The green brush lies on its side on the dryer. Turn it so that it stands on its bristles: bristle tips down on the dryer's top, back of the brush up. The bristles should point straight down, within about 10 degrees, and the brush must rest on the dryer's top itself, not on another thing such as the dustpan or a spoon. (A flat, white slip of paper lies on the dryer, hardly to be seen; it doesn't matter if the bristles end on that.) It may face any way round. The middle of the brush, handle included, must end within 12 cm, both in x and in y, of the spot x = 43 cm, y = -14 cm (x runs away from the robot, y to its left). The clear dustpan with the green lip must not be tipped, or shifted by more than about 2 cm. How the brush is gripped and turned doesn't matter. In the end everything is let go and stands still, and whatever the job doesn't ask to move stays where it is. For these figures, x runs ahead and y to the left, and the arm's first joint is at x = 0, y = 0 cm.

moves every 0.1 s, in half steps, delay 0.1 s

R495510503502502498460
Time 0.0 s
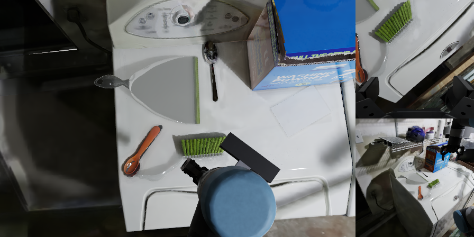C581 R518659241502600500579498439085

R491522504507502495460
R487532506509504494460
R482542507510504492490
R480546507512504490468
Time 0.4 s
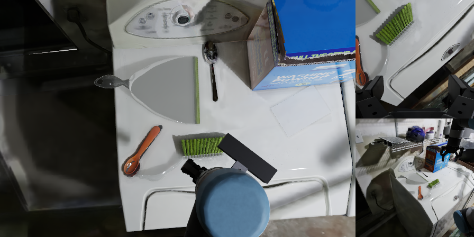C581 R517661242504600503578499438060

R480548507512504490483
R480550507512504490500
R483544505510504492500
R483544505510504492500
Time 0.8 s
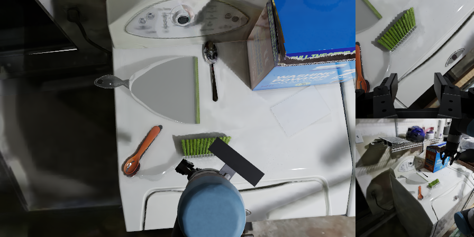C581 R515666243508599508577499437043

R483544505510504492500
R480546507510504492500
R480548507512504490500
R480550507512504490500
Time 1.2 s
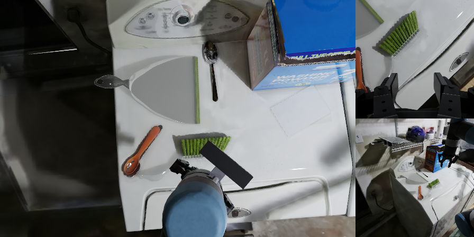C581 R513670244512598512576499435043

R480550507512504490500
R479550506512504490500
R483544505510504492500
R481544505510504492500
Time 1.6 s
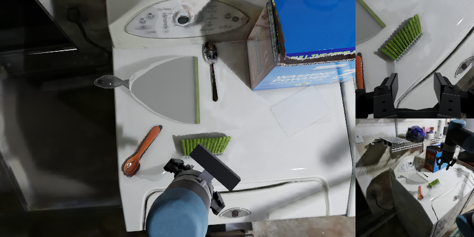C581 R511676245516597518575499434043

R483544505510504492500
R481546505510504492500
R481548505512504492500
R481550505512504490500
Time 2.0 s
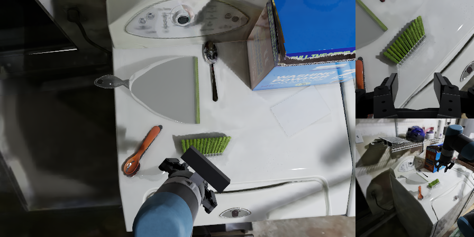C581 R509680246520595522574500433043

R480552507512504490500
R480552507512504490500
R483546505510504492500
R483546505510504492500
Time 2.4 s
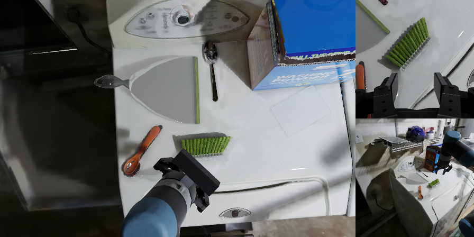C581 R507685247524593527573501431043

R483546505510504492500
R481548505510504492500
R481550505510504490500
R481552505510504490500
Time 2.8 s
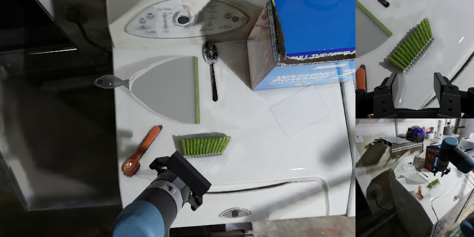C581 R505690248528591531571502430043

R481552505510504490500
R481550505510504490500
R483546503510504492500
R485544503508504491500
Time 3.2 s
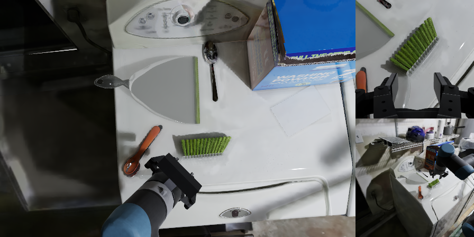C581 R503694249532588534570502429043

R485540503507504493500
R487538502507504493500
R487536502507502493500
R489534502505502495500
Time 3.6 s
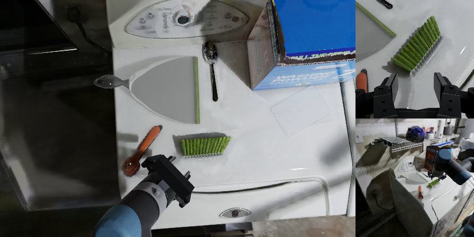C581 R501699250536586538569503428043

R490532500505502495500
R490530500505502495500
R492528499503502494500
R492526499
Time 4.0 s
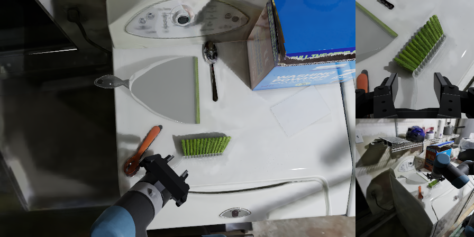C581 R500701251537584540569504427043

R492524499503502496500
R494522499
R494520499503502496500
R496520497
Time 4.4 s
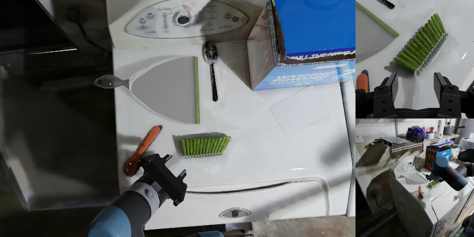C581 R499704251539583541568504427043

R496518497
R496518497
R496516497500500498500
R496516497
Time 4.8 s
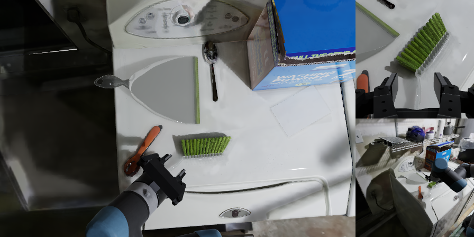C581 R498705252540582541568504427043

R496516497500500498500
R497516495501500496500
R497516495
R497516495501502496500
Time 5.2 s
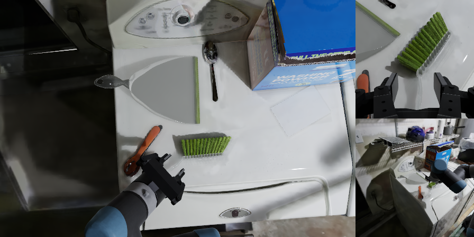C581 R498706252541581542568504427043

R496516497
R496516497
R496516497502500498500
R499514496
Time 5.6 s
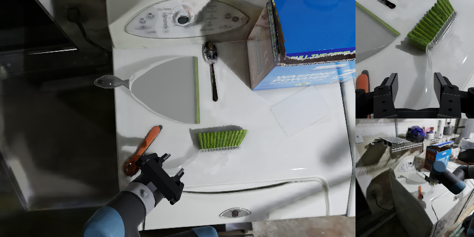C581 R497707252542580543567504426043

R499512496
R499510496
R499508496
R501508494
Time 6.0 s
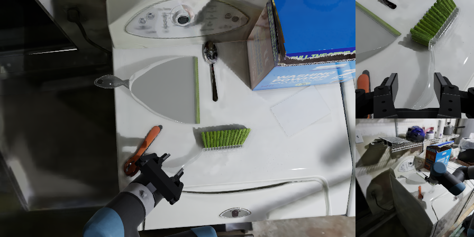C581 R497707252542580544568505426043

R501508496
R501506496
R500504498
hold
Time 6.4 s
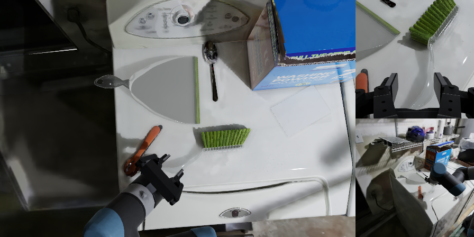C581 R497708251542580543568504426043

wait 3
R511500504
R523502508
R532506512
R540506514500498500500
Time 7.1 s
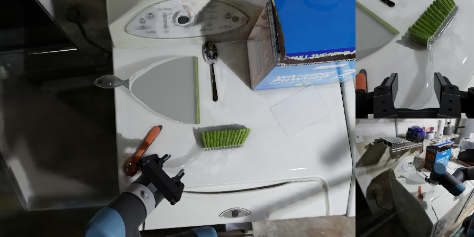C581 R499709252542580543568504427043

R544508516
R546508517500496500500
R542506514
R538512513
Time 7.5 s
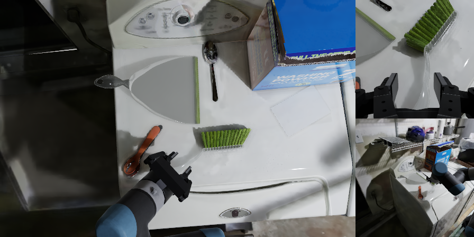C581 R504710254542580543569504427043

R536518513
R534526512500498500500
R534530512
R533530510
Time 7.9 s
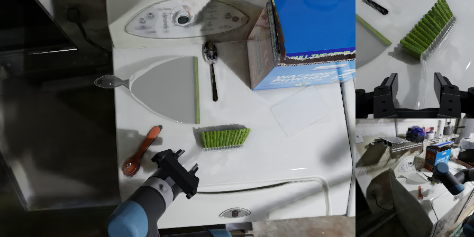C581 R507712255541580544569504428043

R531530510
R523522508
R517522505500498502500
R511524504
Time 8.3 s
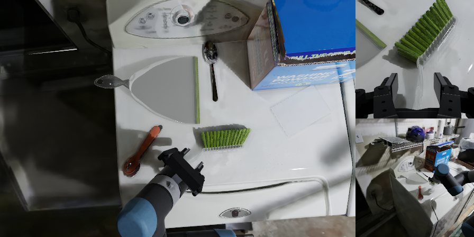C581 R511715256541580544570504428043

R509524504
R508526501
R508524501
R506522501
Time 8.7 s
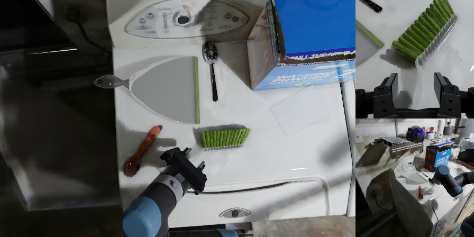C581 R512718257540580544570504429043

R506520501
R506518501
R504518503
R504516503
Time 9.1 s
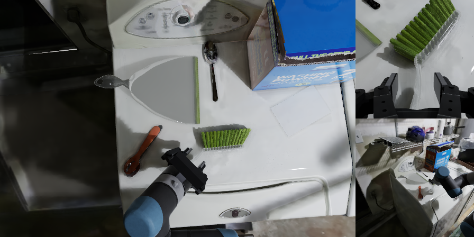C581 R512720257540580544570504429043

R504514503
R504512501
R504512501
R504510501
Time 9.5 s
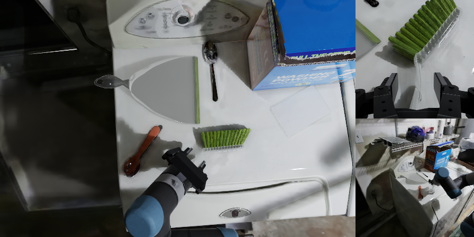C581 R512722257540580544570504429043

R504510501
R504510501
R504510501
R504508501
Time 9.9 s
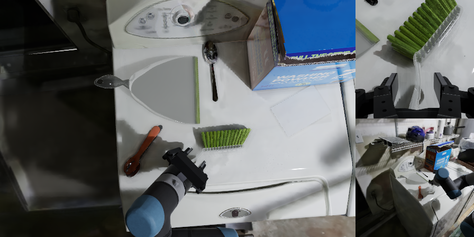C581 R513723257540580544570504429043

R504508501
R504508501
R504508501
R504508501
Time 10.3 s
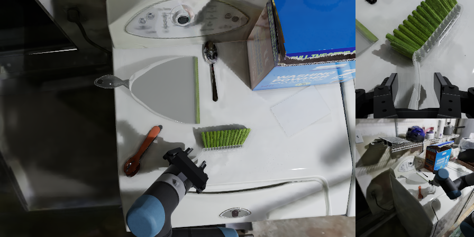C581 R513724257540580544570504429043

R504508501
R502506500500500500460
R502504502500500500460
R502504500500500500460
